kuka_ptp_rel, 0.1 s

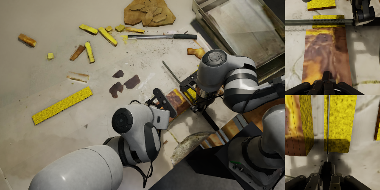R joints 77 -44 -95 -165 -62 127 44, 248 -286 33, -25 3 -97, 0 -100 -3, 17. L joints 5 31 -50 -141 -13 179 70, 345 -134 57, -3 -49 -87, -100 7 0, 1. Camera 233 58 943, 24 -19 -95, -61 -79 0

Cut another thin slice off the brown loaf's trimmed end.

R: PTP_REL {A1 0.46, A2 -0.05, A3 -0.01, A4 0.10, A5 0.12, A6 -0.09, A7 0.36}
R: GRIP(0.0)
L: GRIP(0.5)
